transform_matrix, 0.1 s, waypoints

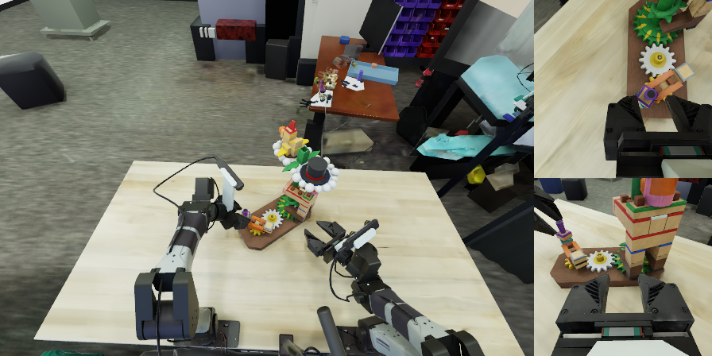R 319 -92 131, 79 59 -19, 60 -80 0, 47. L 363 163 141, 44 -55 -71, -78 -62 -1, 45. Camera -58 76 865, 63 1 -78, 4 -100 2
right matrix: 0.150 0.597 0.789 0.319 0.112 -0.803 0.586 -0.092 0.982 0.001 -0.187 0.131; gripper: 0.047
left matrix: 0.441 -0.781 0.441 0.363 -0.560 -0.624 -0.545 0.163 0.701 -0.007 -0.713 0.141; gripper: 0.045

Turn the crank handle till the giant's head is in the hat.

right matrix: 0.147 0.596 0.790 0.319 0.117 -0.803 0.584 -0.092 0.982 0.007 -0.188 0.131; gripper: 0.046
left matrix: 0.444 -0.777 0.446 0.369 -0.553 -0.629 -0.546 0.157 0.705 -0.004 -0.709 0.136
